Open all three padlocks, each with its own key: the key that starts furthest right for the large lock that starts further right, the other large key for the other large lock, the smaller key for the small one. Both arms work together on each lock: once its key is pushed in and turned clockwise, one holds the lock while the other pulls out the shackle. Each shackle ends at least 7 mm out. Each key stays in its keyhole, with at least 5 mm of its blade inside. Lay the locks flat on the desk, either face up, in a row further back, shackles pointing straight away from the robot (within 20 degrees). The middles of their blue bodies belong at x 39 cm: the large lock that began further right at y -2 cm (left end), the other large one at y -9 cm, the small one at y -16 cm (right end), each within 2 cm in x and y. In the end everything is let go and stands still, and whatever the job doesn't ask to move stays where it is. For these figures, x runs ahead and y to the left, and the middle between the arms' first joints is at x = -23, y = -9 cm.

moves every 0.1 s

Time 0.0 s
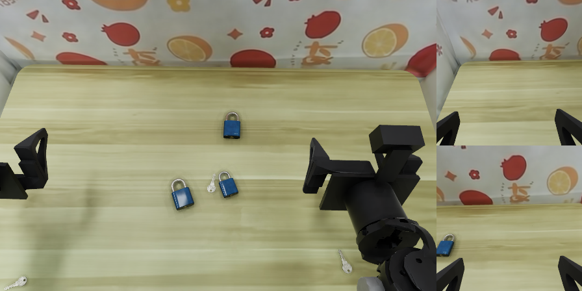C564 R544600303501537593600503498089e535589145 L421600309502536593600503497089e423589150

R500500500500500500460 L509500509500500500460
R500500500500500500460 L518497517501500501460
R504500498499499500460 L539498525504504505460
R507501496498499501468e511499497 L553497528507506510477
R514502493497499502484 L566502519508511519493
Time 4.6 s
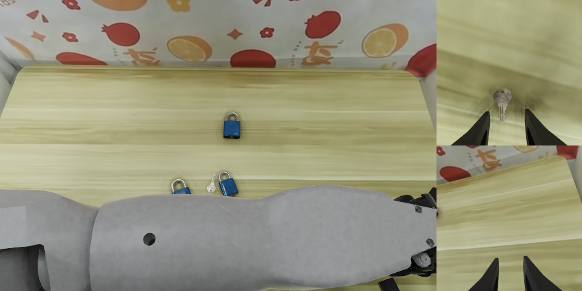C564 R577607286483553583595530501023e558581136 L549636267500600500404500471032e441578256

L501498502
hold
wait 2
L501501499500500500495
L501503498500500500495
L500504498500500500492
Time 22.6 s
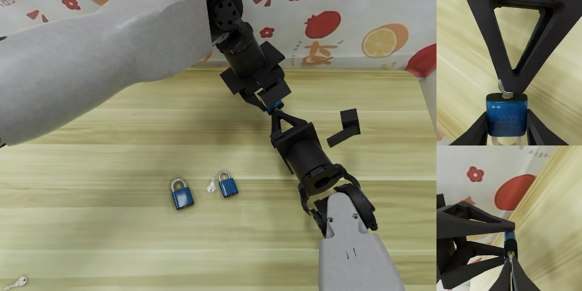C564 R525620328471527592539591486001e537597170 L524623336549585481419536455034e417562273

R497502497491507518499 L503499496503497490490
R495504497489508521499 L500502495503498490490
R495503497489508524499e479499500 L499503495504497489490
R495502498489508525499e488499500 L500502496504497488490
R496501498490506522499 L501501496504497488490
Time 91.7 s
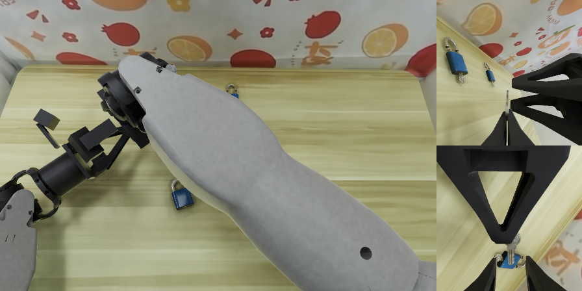C564 R462615322472589535441455567037e557588233 L458618319576499565529411465001e427598178

R516480479496485493532
R521488474493475490513
R525496478493470487505
R525502480493468486500
R521508479492466486500
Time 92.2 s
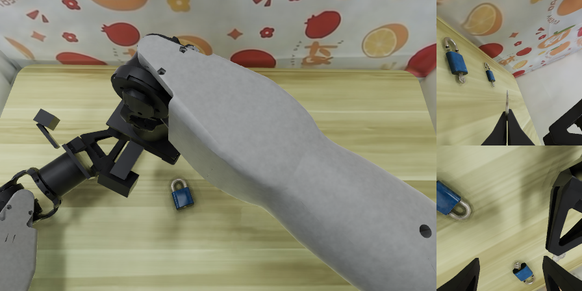C564 R471614307479597508409477535059e567582239 L458618319576499565529411465001e427598178

R519511480491466487500e520473532
R519514482491467487500e518470536
R523515485491465486500e515468537
R523513493494468487500
R517512495495473491500
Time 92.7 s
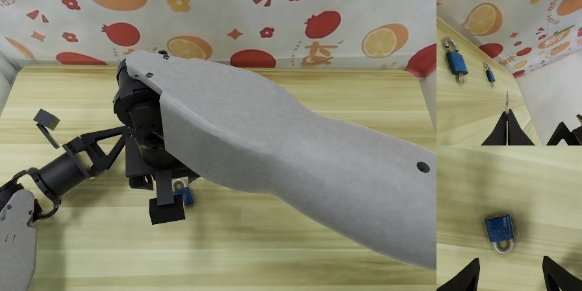C564 R478622295499599486401497484059e573572251 L458618319576499565529411465001e427598178

R510514495496482494500e503479522
R506517496497488496500e503478523
R503510504500494498500
R504504511
R502502508e504483515
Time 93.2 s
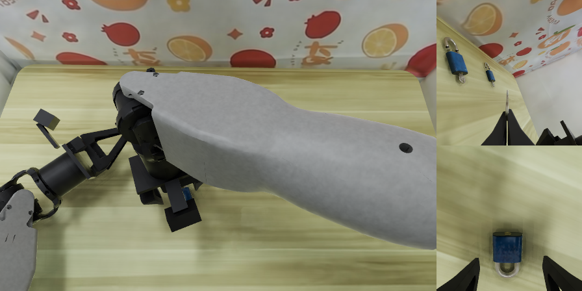C564 R480629293508598482407501465059e573566257 L458618319576499565529411465001e427598178

R501504502e505479519
R502499505
R503494511
R502495508
R502498504
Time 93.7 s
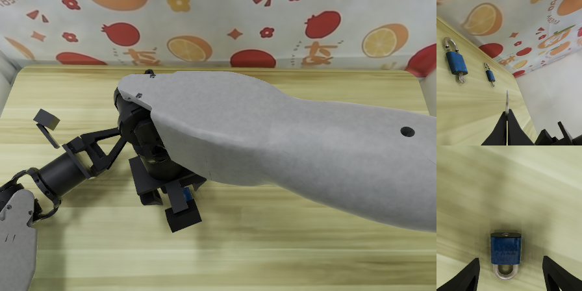C564 R480630293508598482407501464059e575562261 L458618319576499565529411465001e427598178

R502499503
R502499503
hold
hold
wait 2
R501506501
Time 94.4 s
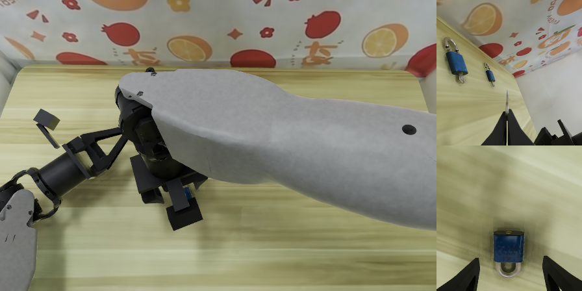C564 R480630293508598482407501464059e575561262 L458618319576499565529411465001e427598178

R502511503500499501500
R501512501e501488510
R500510497e501484514
R501505500
R498498508
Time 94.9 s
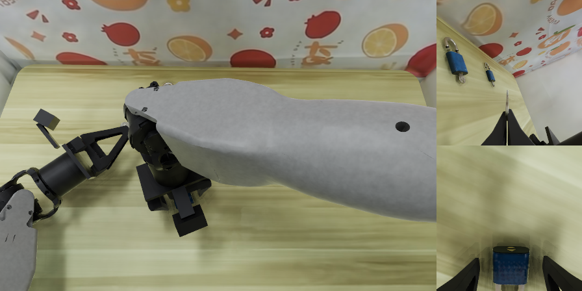C564 R481635293508598482407501463059e576558264 L458618319576499565529411465001e427598178

R498501505
R499504499e498496504
R499505497499500500491e499495504
R498502499500500500491
R497499502500500501460
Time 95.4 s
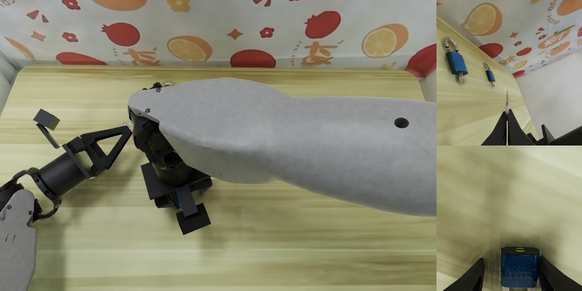C564 R483637293509598482407502464044e576556266 L458618319576499565529411465001e427598178

R496498501500500501460
R497499501500500500463
R497499500500500500466
R496499500500499501466
R498499499500499501466
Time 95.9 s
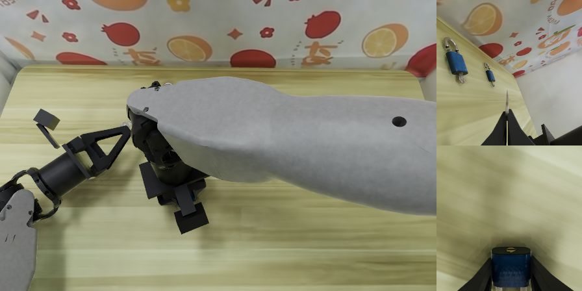C564 R482637293509598482407502464034e575556266 L458618319576499565529411465001e427598178

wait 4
R499488501500501500490 L499499500
R497476502500502501490 L498499498500499499500
R486460515500511504490 L491493490498496498500
R478452529501520505490 L484487483496492497500e500495472
R468453541500528507490 L478479474494489494500e504491459
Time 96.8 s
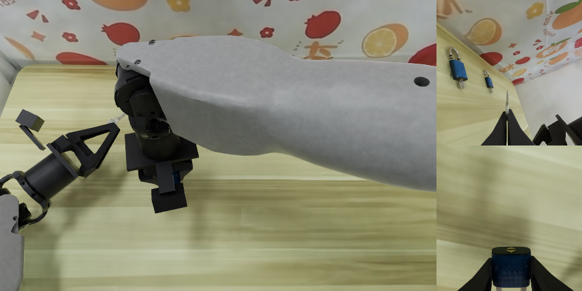C564 R476622300499598480401496483034e575553269 L453613317571499571528409470001e429597173

R462459544500532509490e483489515 L477481467492489495500
R457467543499533510490e478494513 L474479468492488495500
R458470543499533510490 L478474473494487493500e520486461
R461476538499530509490 L489478482494488493500e513489470
R466481531499526508490 L491481490495490496500
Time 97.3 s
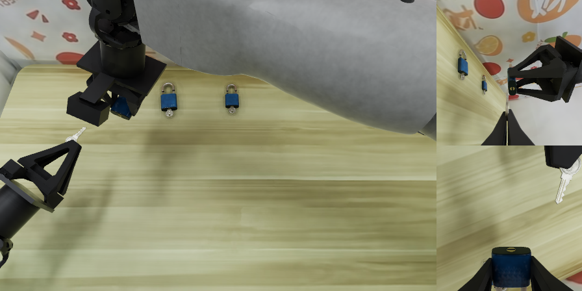C564 R458605324474596489410480539034e566550274 L442605305555505583525404489001e435592156

R478491516498515504490 L497489505497494498500
R487499504498507502490 L507492518499497498500e495504509
R495503498498502501490 L511494519e479505509
R499505497 L506497512
R499504497 L496502506
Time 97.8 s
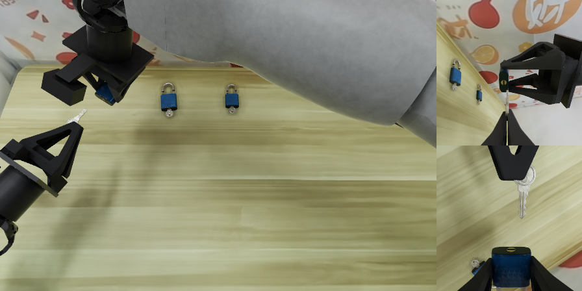C564 R453603327470595491416478549034e562551275 L444600311552504585524403491001e433592158

R499503497 L500502504e477501499
R499503497 L501501502e478500498
R499503497
R499502497 L495501500
R499501498
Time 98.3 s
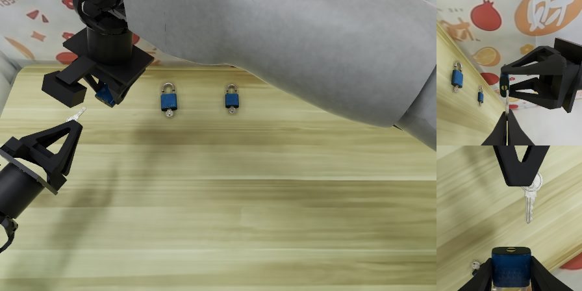C564 R453603327470595490416478549034e562551275 L444600312551505586524403491001e428593158

hold
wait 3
L503502500
L506504500
L508504501
L507504501e491500499
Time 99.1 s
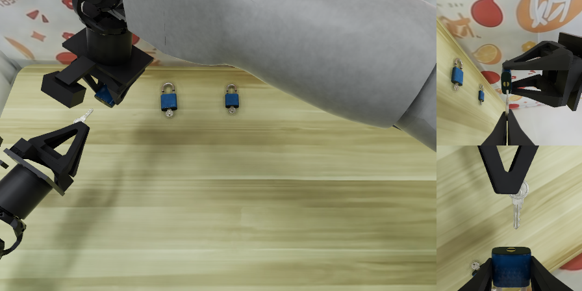C564 R453603326469595490416478549034e562551275 L446602312551505586524403491001e428593158

L505502503e488500501
L503501503
L498501504
L499500504
L499500502
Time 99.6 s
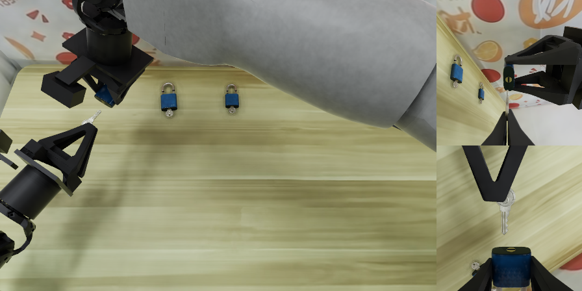C564 R453603326469595490416478549034e562551275 L449603313552505586524403492001e426593158

L499500502e494500501
L498500501e494500500
hold
hold
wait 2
L499497503
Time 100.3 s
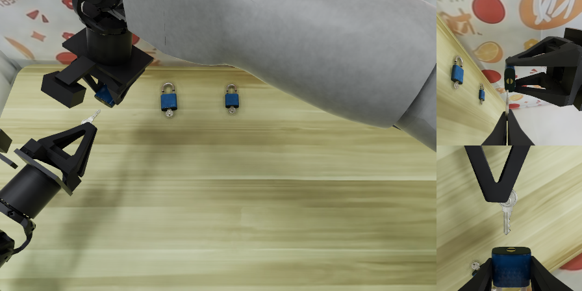C564 R453603326469595490416478549034e562551275 L448603313551505586524403492001e425593158

L499495505
L501496507
L503498507
L504500507
L504501507
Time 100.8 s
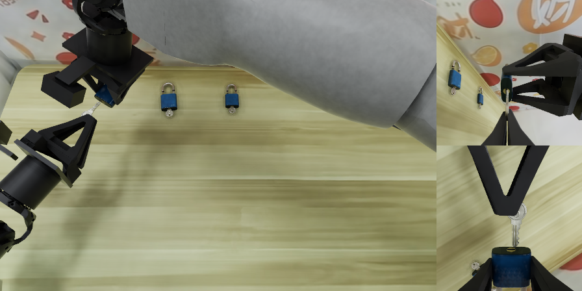C564 R453603326469595490416478549034e562551275 L449602316551505586524403492001e425594161

L505501507e496502506
L505500507e495502506
L505500506
L503499507
L504499507
